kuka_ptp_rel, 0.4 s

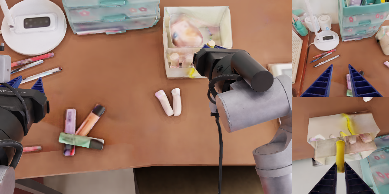R joints -20 -5 5 -105 1 68 111, 519 -174 120, 67 4 -74, 9 99 14, 17. L joints -8 16 2 -138 17 82 85, 438 207 224, 80 -15 -58, -19 -98 0, 37. Camera 141 16 873, 34 -4 -94, -11 -99 0

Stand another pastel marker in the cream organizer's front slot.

R: PTP_REL {A1 -0.37, A2 -0.59, A3 2.77, A4 9.60, A5 3.04, A6 -8.30, A7 2.65}
R: GRIP(3.1)
L: GRIP(35.8)
